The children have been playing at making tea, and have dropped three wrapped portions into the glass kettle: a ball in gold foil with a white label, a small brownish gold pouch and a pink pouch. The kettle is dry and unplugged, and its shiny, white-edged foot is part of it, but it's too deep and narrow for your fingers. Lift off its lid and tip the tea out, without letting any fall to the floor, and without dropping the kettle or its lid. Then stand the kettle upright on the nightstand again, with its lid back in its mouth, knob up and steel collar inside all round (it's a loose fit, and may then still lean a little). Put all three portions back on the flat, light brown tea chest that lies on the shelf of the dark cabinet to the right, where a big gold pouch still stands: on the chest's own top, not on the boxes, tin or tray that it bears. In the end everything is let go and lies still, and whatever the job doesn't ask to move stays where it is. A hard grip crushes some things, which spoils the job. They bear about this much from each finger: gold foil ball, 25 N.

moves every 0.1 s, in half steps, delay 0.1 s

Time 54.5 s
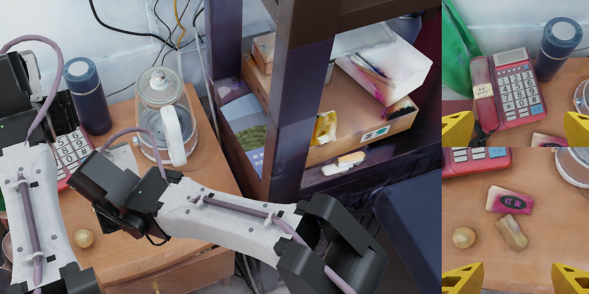C556 R461700353477583550592501540051 L426668380476567570595500532068

R424528480500508500500
R420510492502508505500
R427500496502508505500
R439496499502508505500
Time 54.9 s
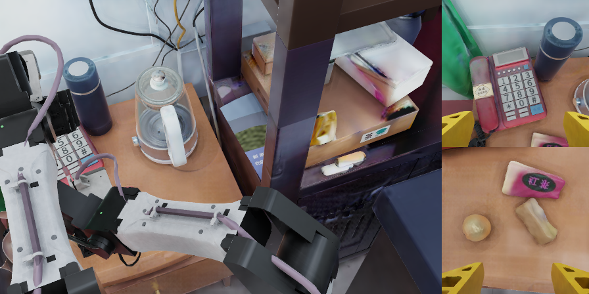C556 R451709348481587546592498540051 L426668380476567570595500532068

R444494501504508506500
R449492505506506507500
R454488504506506507500
R459486506506506507500
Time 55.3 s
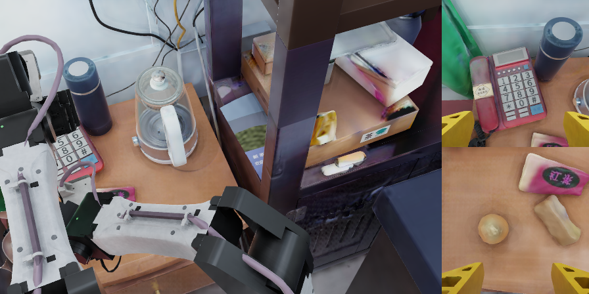C556 R446712346484588545592497539051 L426668380476567570595500532068

R461484507506504507500
R464484506506504507500
R464486506506504507500
R462488505506504507500
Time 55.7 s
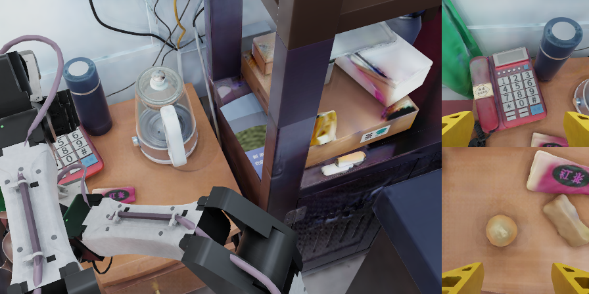C556 R444714346484588544592497538051 L426668380476567570595500532068

R466484506506504507500
R472482507506504507500
R476478508506502507500
R476476508508502507500
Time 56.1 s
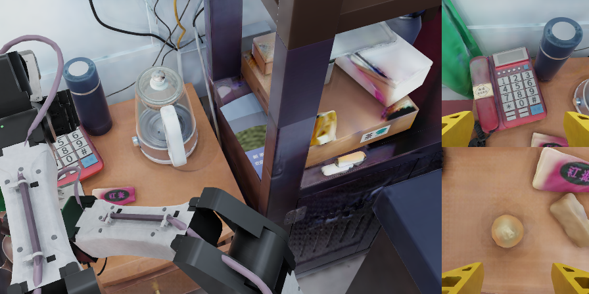C556 R443715345485589544593497538051 L426668380476567570595500532068

R476478508508502507500
R476478508508502507500
R482482508506502507500
R489490507505502504500
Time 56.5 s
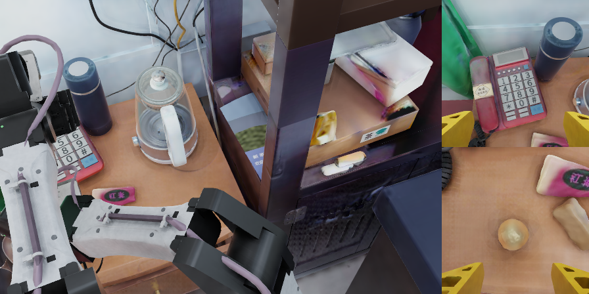C556 R440712346483587546593498538051 L426668380476567570595500532068

R494496504
R495498502
R496498500
hold
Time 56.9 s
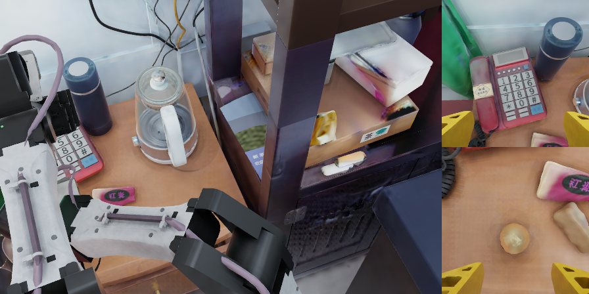C556 R440712346483587547593498537051 L426668380476567570595500532068

hold
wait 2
R495526509
R493548514
R500554513
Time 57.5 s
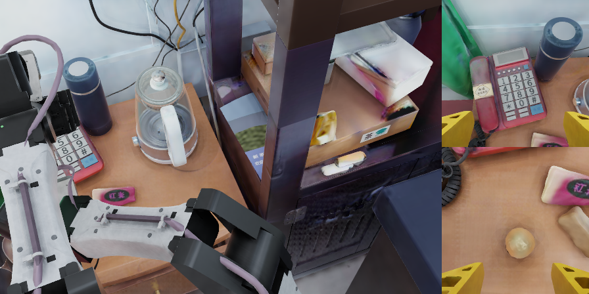C556 R436713348480585548593501537051 L426668380476567570595500532068

R514558509496500492500
R516556508496500492500
R521556508495500490500
R527558508493498489500
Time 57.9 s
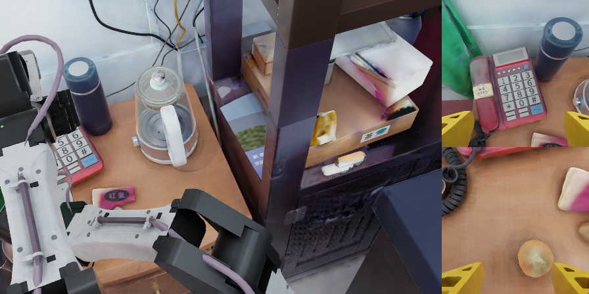C556 R434719348479585549593502537051 L426668380476567570595500532068

R527550508495498490500
R527544508495498490500
R528544506493498489500
R528550504493498489500
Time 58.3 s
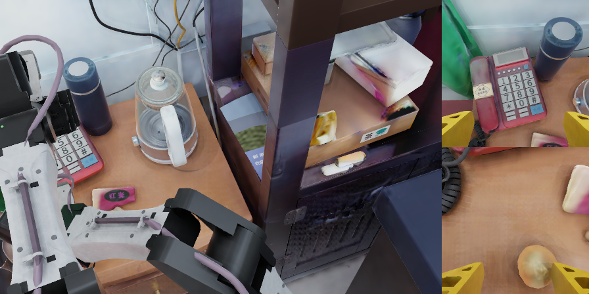C556 R433721350478584549593502537051 L426668380476567570595500532068

R528556504493498489500
R530560500492498486500
R534562495490498486500
R534560494488498485500
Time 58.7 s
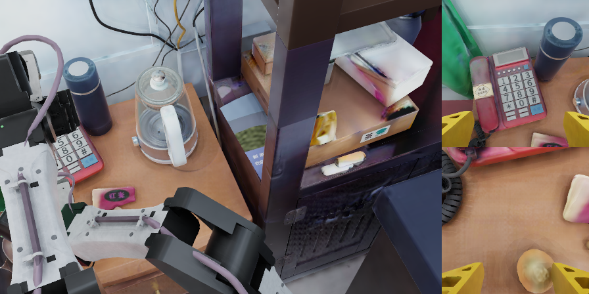C556 R432721352477583552593503536051 L426668380476567570595500532068

R535560492487496484495
R536560490487496484495
R534560489487496484495
R533560487487496484495
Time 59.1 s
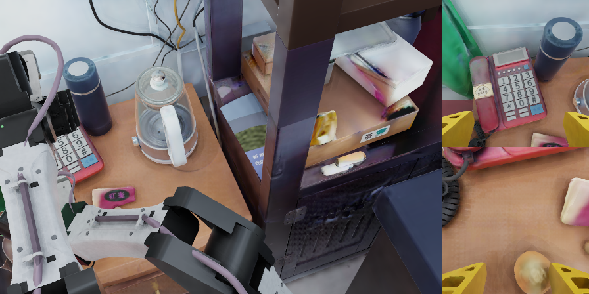C556 R433721352478582552593502536046 L426668380476567570595500532068

R533560487486496486495
R532558484486496486495
R532558484486496486495
R530558481486496486495
